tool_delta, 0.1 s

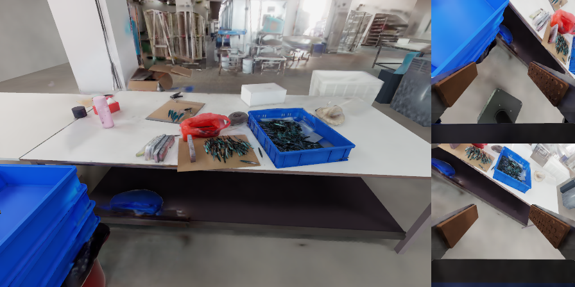R 502 311 309, -1 64 76, 88 -36 32, 75. L -491 363 271, 0 82 57, 79 -35 50, 75. Base. Head 0 32. Camera 699, 0 53 85, 100 0 0

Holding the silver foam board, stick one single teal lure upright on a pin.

R500500500500500500500 L500500500500500500500 B509497506
